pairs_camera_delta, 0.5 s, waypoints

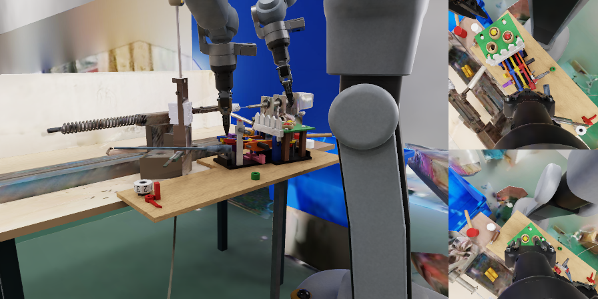R 208 -148 1083, 21 98 1, -23 6 -97, 38. L 8 -49 990, 5 94 34, -3 34 -94, 0. Camera 307, 0 -97 -25

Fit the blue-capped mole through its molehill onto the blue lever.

R: position x=+16 y=-1 z=+15 rotation rx=-15.4 ry=+28.8 rz=+10.0 grip=+6
